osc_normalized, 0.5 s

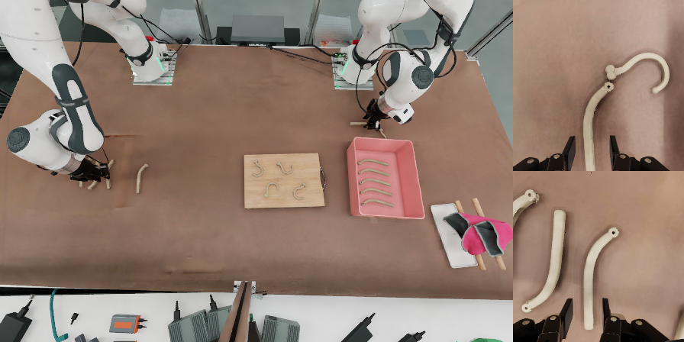R 580 -616 41, 0 0 -100, -32 95 -1, 35. L 295 528 40, -13 2 -99, 99 -5 -13, 41. Camera 839 27 932, -32 0 -95, -1 100 0

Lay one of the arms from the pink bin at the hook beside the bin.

[0.000, 0.000, 0.000, 0.000, 0.000, 0.000, 0.20, 0.250, 0.054, 0.340, 0.003, 0.002, -0.080, 0.20]
